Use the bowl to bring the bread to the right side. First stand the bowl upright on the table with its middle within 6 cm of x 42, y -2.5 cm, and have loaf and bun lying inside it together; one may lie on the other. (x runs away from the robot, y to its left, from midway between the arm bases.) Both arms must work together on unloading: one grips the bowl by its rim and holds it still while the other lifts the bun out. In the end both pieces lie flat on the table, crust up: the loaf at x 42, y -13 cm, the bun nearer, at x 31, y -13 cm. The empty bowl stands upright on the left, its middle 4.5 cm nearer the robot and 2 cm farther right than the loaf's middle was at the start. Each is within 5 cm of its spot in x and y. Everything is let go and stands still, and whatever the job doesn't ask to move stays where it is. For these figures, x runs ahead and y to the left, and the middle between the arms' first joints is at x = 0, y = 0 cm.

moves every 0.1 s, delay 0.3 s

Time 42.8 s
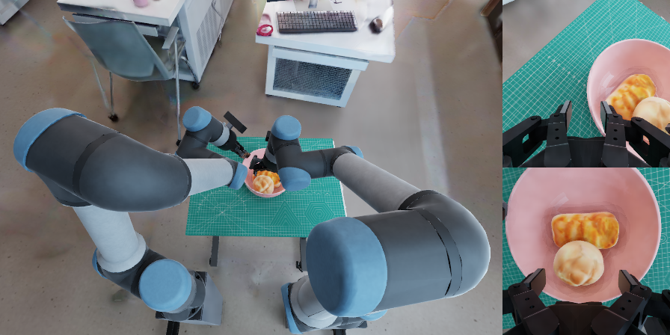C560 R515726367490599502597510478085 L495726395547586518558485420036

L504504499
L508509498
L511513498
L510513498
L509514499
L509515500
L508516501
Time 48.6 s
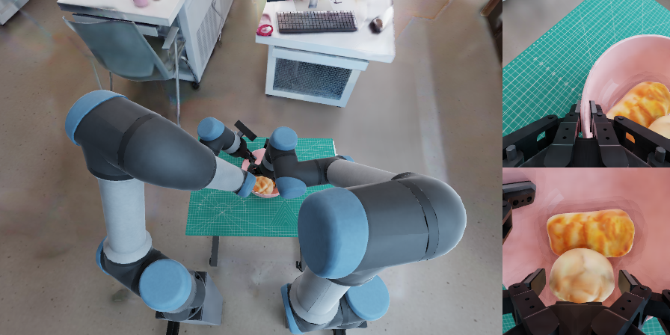C560 R512739368486599504595514472085 L504739396548586519559485420008

R499506499500500500460 L499503500
R499504499 L499503500
R500503499500500500460 L499503500
R500502499500500500460 L499503500
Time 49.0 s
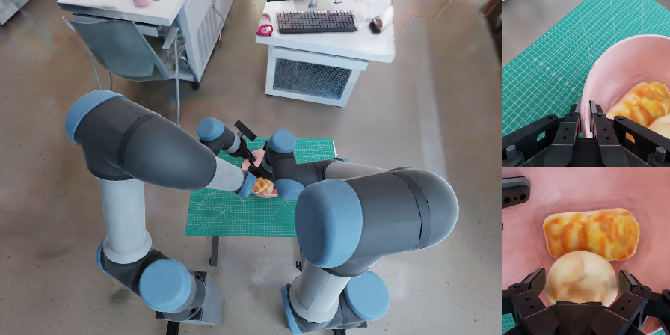C560 R512741368486599504595514472072 L504739396548586519559485420008

R500485499500500500460 L499503500
R500468499500500500460 L499503500
R502445498 L499503500
R503427498 L499503500
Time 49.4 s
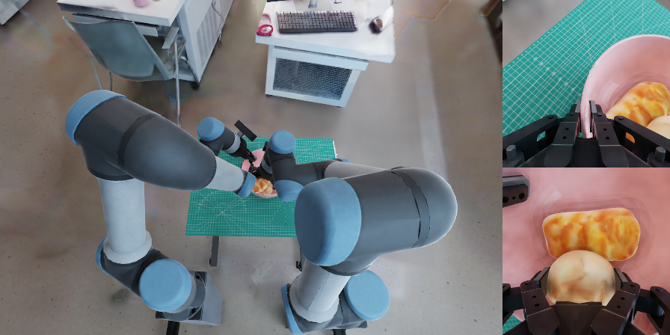C560 R512742368486599504595514472069 L504739396548586519559485420008

R517422490 L499503500
R530421482 L499503500
R544427472 L499503500
R538446476 L499503500
